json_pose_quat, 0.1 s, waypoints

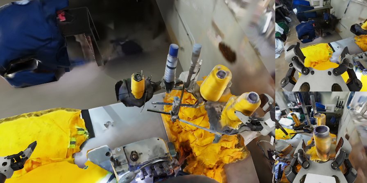R 416 -420 371, 94 34 -7, 34 -94 0, 106. L 456 338 382, 93 -27 -26, -28 -96 -2, 121. Camera 167 18 1061, 48 -11 -87, -22 -98 0
{"right": {"position": [0.416, -0.420, 0.371], "rotation": [0.117, -0.721, -0.127, -0.671], "gripper": 0.106}, "left": {"position": [0.456, 0.338, 0.382], "rotation": [0.079, 0.785, -0.120, 0.602], "gripper": 0.121}}

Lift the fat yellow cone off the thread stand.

{"right": {"position": [0.423, -0.418, 0.372], "rotation": [0.117, -0.720, -0.125, -0.672], "gripper": 0.105}}
